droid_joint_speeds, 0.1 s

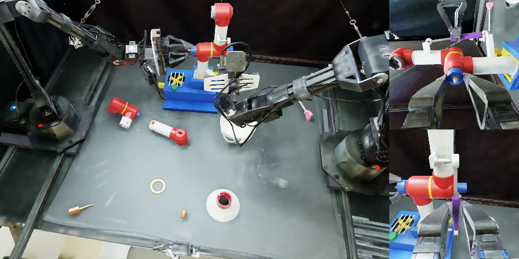R joints 3 17 23 -91 81 132, 190 -54 200, 98 18 -9, 19 -98 0, 11. L joints 41 6 50 35 -63 71, 215 64 206, 18 -98 1, -2 -2 -100, 25. Camera -426 -59 777, 53 9 -84, 15 -99 -2

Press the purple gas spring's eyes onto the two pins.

[0.00, 0.00, 0.00, 0.00, 0.00, 0.00, 1.00, 0.00, 0.00, 0.00, 0.00, 0.00, 0.00, 1.00]
